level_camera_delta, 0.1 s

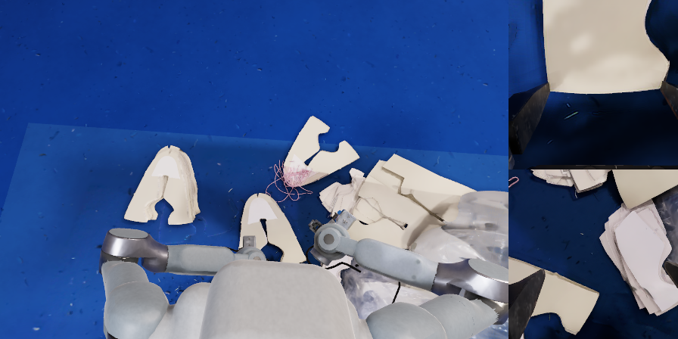R 258 1277 214, 16 97 20, 77 0 -63, 100. L -5 1428 111, -1 100 0, 100 1 2, 89. Camera 1447, 1 94 33, 100 -1 0

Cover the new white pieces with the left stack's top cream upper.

R500500500500500500500 L500500500500500500512
